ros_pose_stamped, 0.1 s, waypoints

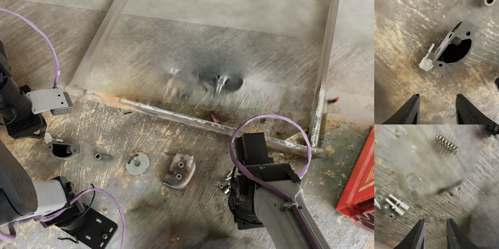R 201 -93 64, 3 0 -100, -81 -59 -2, 19. L 116 391 127, -2 -1 -100, -54 -84 2, 32. Camera 23 -50 796, 36 21 -91, 49 -87 0
right_pose: {position: {x: 0.2006, y: -0.0926, z: 0.0645}, orientation: {x: -0.891, y: 0.453, z: -0.011, w: 0.008}}
right_gripper: {position: 0.0188}
left_pose: {position: {x: 0.1162, y: 0.3913, z: 0.1273}, orientation: {x: 0.960, y: -0.281, z: -0.006, w: 0.006}}
left_gripper: {position: 0.0323}

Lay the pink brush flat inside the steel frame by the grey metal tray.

right_pose: {position: {x: 0.2042, y: -0.1596, z: 0.0645}, orientation: {x: -0.801, y: 0.597, z: -0.026, w: 0.028}}
right_gripper: {position: 0.0187}
left_pose: {position: {x: 0.1159, y: 0.3921, z: 0.1278}, orientation: {x: 0.959, y: -0.284, z: -0.006, w: 0.006}}
left_gripper: {position: 0.0324}
